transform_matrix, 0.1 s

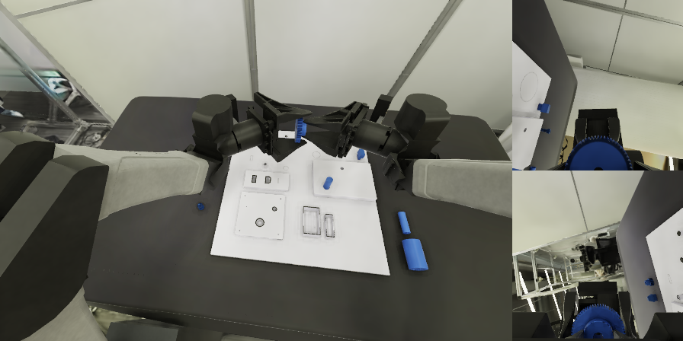R 447 -59 168, 49 86 -10, -21 0 -98, 30. L 444 -49 171, 55 -83 -11, 21 1 98, 71. Camera 123 10 512, 53 8 -84, 8 -100 -4
right matrix: 0.843 -0.211 0.494 0.447 -0.505 0.004 0.863 -0.059 -0.184 -0.977 -0.104 0.168; gripper: 0.030
left matrix: 0.811 0.206 0.547 0.444 0.558 0.006 -0.830 -0.049 -0.174 0.979 -0.110 0.171; gripper: 0.071

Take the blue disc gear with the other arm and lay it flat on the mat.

right matrix: 0.843 -0.213 0.493 0.447 -0.504 0.002 0.863 -0.060 -0.185 -0.977 -0.106 0.168; gripper: 0.017
left matrix: 0.813 0.214 0.541 0.449 0.554 0.000 -0.833 -0.042 -0.179 0.977 -0.118 0.168; gripper: 0.072
